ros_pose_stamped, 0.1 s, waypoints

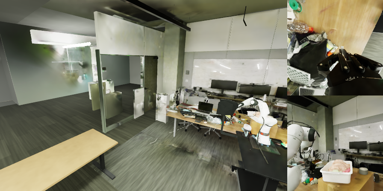R 519 421 190, 3 -1 -100, -99 -10 -3, 14. Camera -2624 679 1383, 83 50 -26, 52 -86 0
pose: {position: {x: 0.5189, y: 0.4208, z: 0.1899}, orientation: {x: -0.742, y: 0.671, z: -0.013, w: 0.006}}
gripper: {position: 0.0143}

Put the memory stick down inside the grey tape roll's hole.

pose: {position: {x: 0.5314, y: 0.3641, z: 0.2727}, orientation: {x: -0.746, y: 0.666, z: -0.001, w: 0.001}}
gripper: {position: 0.0003}
